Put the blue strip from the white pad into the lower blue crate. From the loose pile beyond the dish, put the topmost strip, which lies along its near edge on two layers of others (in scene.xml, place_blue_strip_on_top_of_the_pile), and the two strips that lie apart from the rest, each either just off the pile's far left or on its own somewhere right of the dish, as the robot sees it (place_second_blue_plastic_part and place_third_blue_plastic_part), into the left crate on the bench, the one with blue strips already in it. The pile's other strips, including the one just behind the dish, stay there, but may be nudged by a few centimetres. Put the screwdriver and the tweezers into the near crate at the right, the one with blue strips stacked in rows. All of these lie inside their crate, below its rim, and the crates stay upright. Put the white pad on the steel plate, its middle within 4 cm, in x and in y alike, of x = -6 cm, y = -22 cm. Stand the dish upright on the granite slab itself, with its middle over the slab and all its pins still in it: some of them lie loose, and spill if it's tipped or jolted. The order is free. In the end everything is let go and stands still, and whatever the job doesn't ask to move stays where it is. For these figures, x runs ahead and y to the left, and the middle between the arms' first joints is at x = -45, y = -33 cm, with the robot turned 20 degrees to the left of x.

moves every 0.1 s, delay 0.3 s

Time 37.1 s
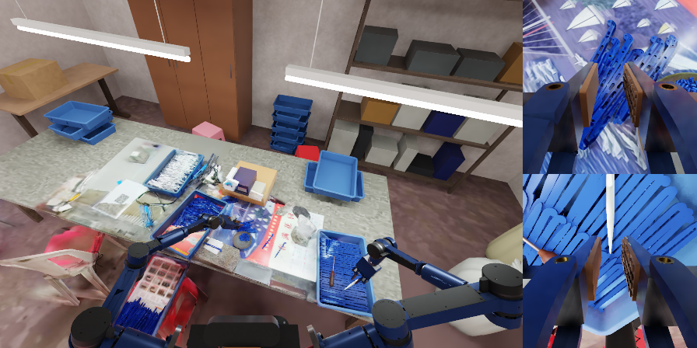C545 R628796358489599493550500414017 L476814450553575539559501419021

L500503500
L500503500
L500503500
L500503500
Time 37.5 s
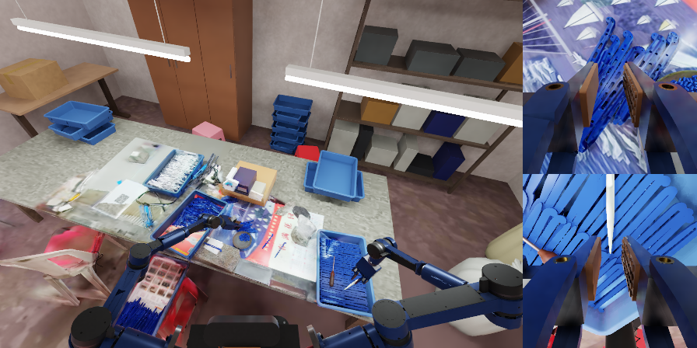C545 R628796358489599493550500414017 L476815449553575539559501419021

L500502500
L500502500
L500502499
L500503499
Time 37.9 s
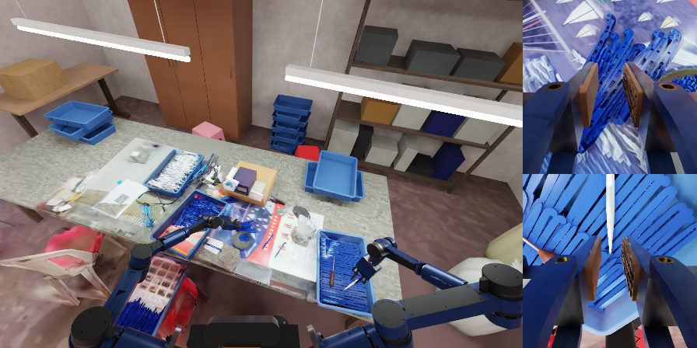C545 R628796358489599493550500414017 L476816450553575539559501419021

L500503500
L500502500
L500502500
L500502500
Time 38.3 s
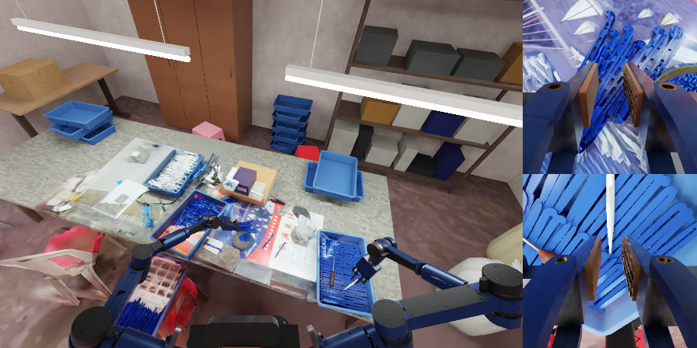C545 R628796358489599493550500414017 L476817449553575539559501419021

hold
hold
hold
hold
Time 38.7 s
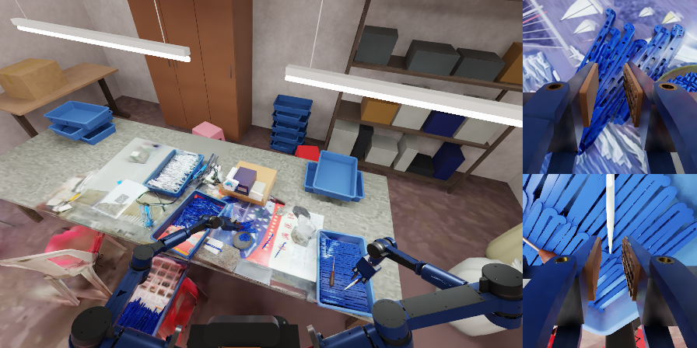C545 R628796358489599493550500414017 L476818449553575539559501419021

L499503499
L499505498
L499505498
L500505499
L500503500
L500502500
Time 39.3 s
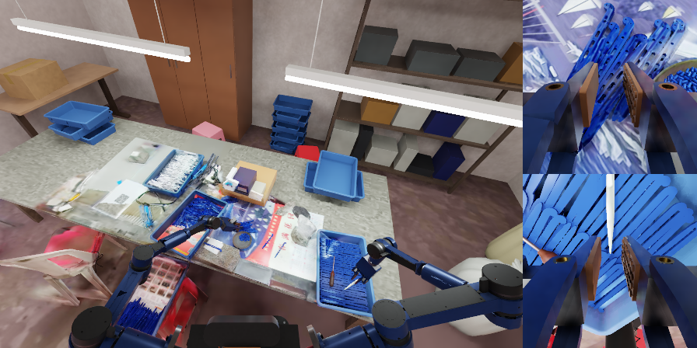C545 R628796358489599493550500414017 L476820449553576539558500419021

L500501500500500500495
L500500500500500500495
L500500500500500500490
L500500500500500500492
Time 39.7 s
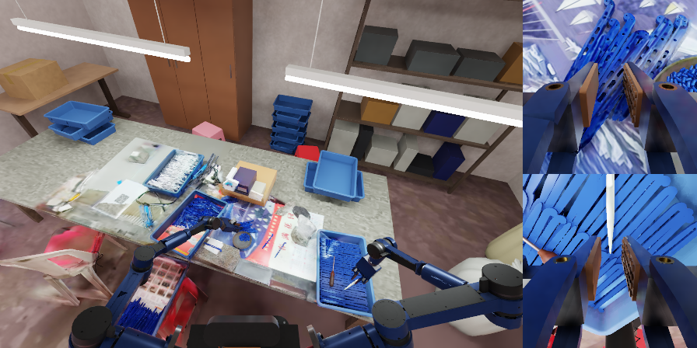C545 R628796358489599493550500414017 L476821449553575539559501419020

L500500500500500500493
L500500500500500500494
L500500500500500500495
L500500500500500500495
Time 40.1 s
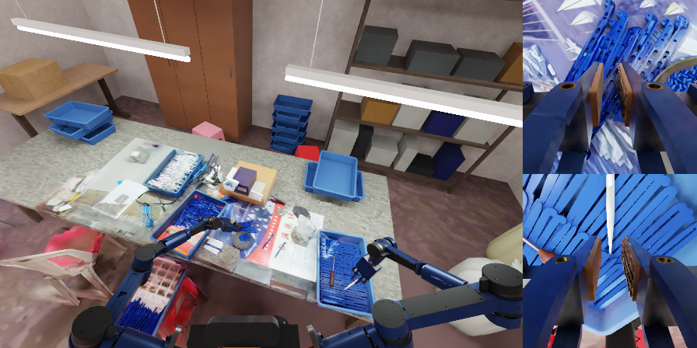C545 R628796358489599493550500414017 L476821449553575539559501419012

L500498500500500500508
L500496500
L500491501
L500487500
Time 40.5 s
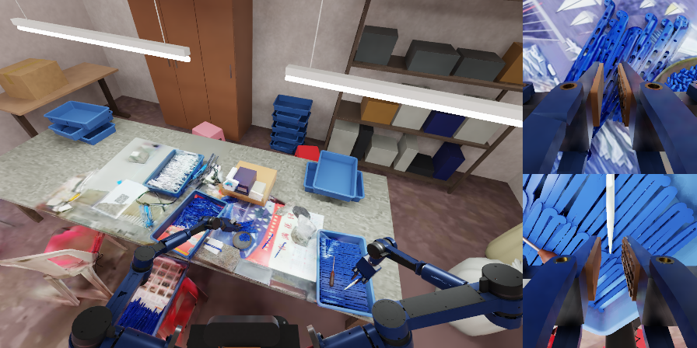C545 R628796358489599493550500414017 L476821449553575539559501419011

L500486500
L499488501
L500488500
L500486500
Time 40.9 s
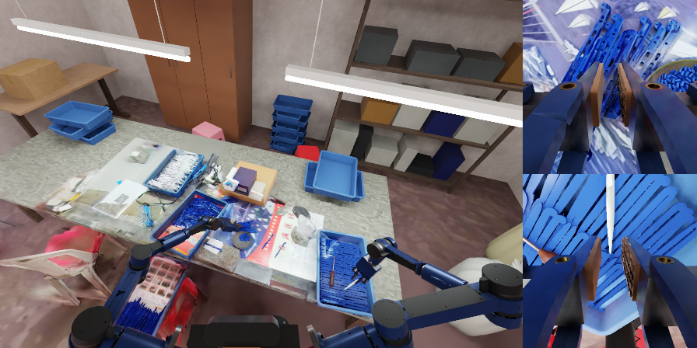C545 R628796358489599493550500414017 L476818448553576538559500419012

L500486501
L500488501
L499488501
L499486501
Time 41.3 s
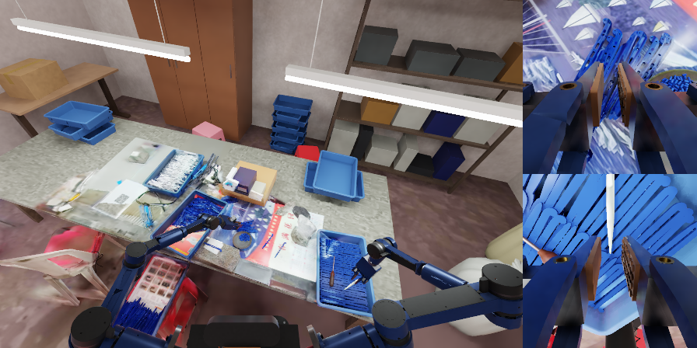C545 R628796358489599493550500414017 L476812448553576538559500419012

L500485500
L500487500
L500494501
hold
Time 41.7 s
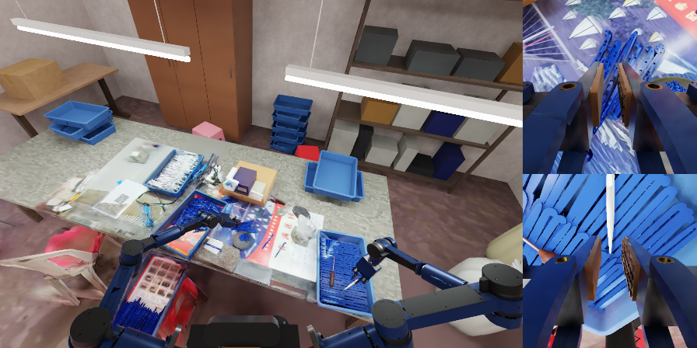C545 R628796358489599493550500414017 L476807448553576538559500419012

hold
hold
hold
L482497509499498500500
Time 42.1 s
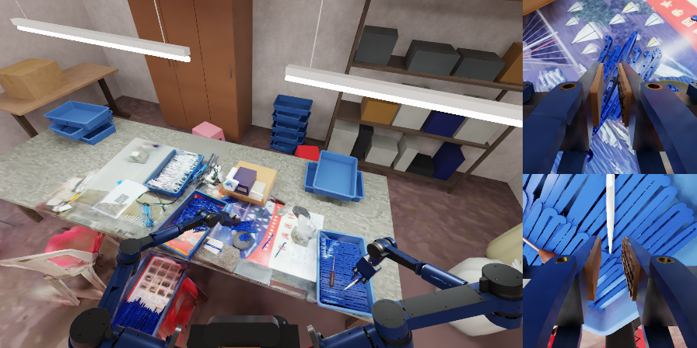C545 R628796358489599493550500414017 L476804448553576538559500419012

L438490529499492501500
L391480547500486501500
L368473549501483500500
L377471538501484499500
L419478522501490499500
L465490509500495500500
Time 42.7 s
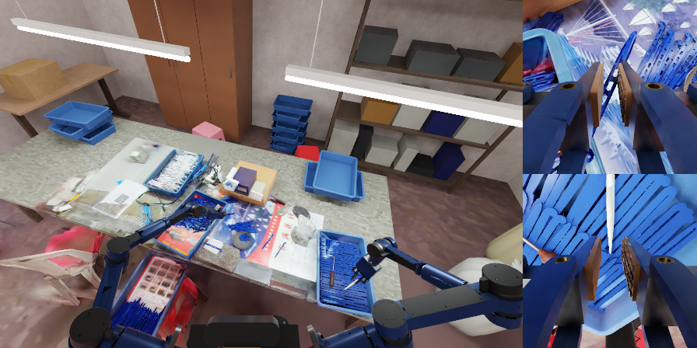C545 R628796358489599493550500414017 L445798461547576545569500427012

L493498501
hold
hold
hold
